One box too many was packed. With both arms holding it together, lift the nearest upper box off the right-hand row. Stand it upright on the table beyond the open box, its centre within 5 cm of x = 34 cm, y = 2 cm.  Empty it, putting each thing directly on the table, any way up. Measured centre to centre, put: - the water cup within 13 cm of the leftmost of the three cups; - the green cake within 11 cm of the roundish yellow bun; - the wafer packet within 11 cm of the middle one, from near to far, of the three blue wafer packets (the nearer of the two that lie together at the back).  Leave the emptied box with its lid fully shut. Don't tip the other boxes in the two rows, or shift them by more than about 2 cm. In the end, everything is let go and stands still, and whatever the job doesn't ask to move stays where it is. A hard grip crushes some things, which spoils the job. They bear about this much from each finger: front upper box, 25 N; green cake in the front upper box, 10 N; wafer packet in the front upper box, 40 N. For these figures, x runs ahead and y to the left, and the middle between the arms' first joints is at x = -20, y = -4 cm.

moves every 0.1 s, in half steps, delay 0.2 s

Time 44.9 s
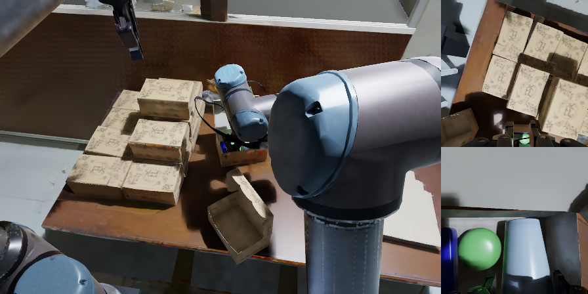C548 R523684412523597508595476517066 L455589398506600501480500598020

R502510502
R502508502
R502506500
R502506500
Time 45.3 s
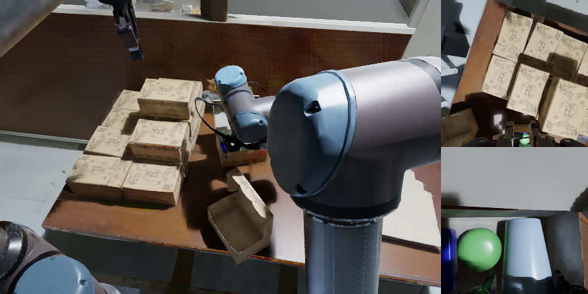C548 R523685412523597508595476517066 L455589398506600501480500598020

R502504500
R502504500
R502504500
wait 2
R500502500498500500460
R500502500498500500460
R500502500498500500460
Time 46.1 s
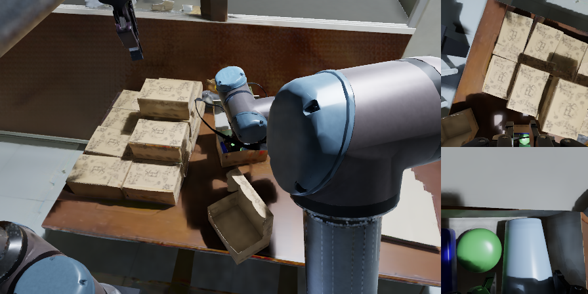C548 R523685412523597508595476517066 L455589398506600501480500598020

hold
R498498500500500500460
R500498500500500500460
R500498500500500500460
